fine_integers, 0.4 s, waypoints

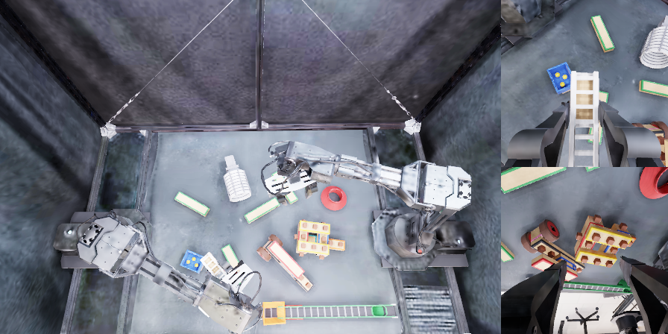R 81 -97 208, -17 -14 -98, 27 -96 9, 55. L -107 131 171, 51 36 -78, 66 -74 9, 31. Camera -188 18 1056, 40 2 -92, 0 -100 -2
8117,-9724,20772,29866,4019,-2793,5450,-10682,13118,17067,-26231,-10489,-9723,3086

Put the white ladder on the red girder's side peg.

3999,424,20687,29617,3689,-3573,5602,-3563,3402,16227,-28019,-6472,-11485,0
